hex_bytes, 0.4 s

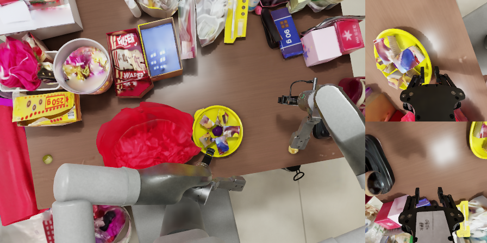R 337 1038 100, -2 100 9, -99 -3 12, 42. L 94 1144 -73, 25 92 30, -30 37 -88, 23. Camera 1175, 0 100 4, 100 0 0

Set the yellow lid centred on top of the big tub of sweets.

8008008008008008006628038078527F37F77FCED0
